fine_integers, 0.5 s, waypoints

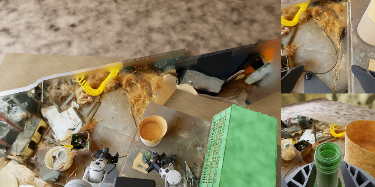R 259 -56 227, 59 63 -50, 73 -68 0, 35. L 264 184 180, 58 -13 -81, -17 -98 3, 82. Camera 59 -8 1447, 46 2 -89, 8 -100 2
25949,-5611,22682,-22230,-9619,-12788,3516,26412,18381,17965,29020,-2411,9417,8240

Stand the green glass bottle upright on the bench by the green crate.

29616,-16900,26227,-24752,-5682,-14236,0,26411,18381,17965,29020,-2411,9417,8240
